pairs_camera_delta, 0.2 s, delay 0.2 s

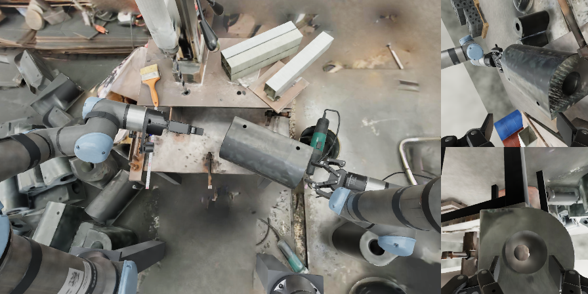R 318 90 798, -80 -24 55, -45 84 -30, 66. L -64 -49 712, 94 17 28, -26 -13 96, 83. Camera 893, -5 -31 -95

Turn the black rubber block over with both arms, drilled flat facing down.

R: position x=-25 y=+47 z=-18 rotation rx=+0.4 ry=-1.0 rz=-0.2 grip=+1 | L: position x=+52 y=+14 z=+88 rotation rx=-2.8 ry=+2.0 rz=-2.3 grip=-1
